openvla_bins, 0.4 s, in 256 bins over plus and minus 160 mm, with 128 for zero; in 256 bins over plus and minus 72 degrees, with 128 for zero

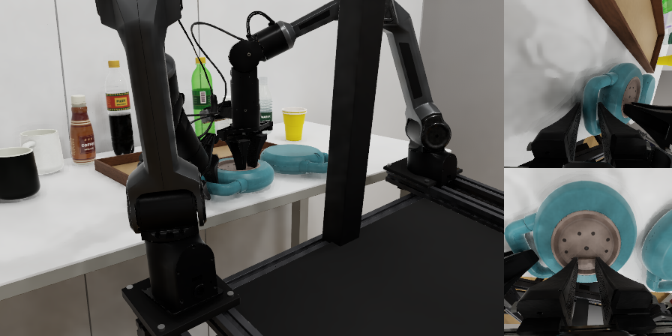R -13 -10 1005, 0 96 28, 69 -20 70, 26. L -87 37 940, 25 59 77, 41 -79 46, 28. Camera 315, 0 -96 -27

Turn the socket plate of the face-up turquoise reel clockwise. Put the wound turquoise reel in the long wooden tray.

125 118 124 128 161 138 108 128 128 128 128 128 128 0
